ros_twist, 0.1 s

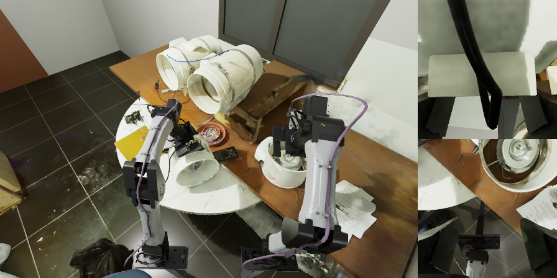R 275 -261 323, 50 -3 -87, -3 -100 2, 87. L 416 74 220, 16 -38 -91, 94 34 3, 86. Camera -125 6 889, 64 2 -77, 2 -100 -2

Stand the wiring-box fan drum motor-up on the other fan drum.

right_twist: {linear: {x: 0.020, y: 0.031, z: -0.009}, angular: {x: 0.08, y: -0.06, z: -0.09}}
right_gripper: {position: 0.087}
left_twist: {linear: {x: -0.024, y: 0.029, z: 0.113}, angular: {x: -0.35, y: -0.37, z: -0.14}}
left_gripper: {position: 0.087}
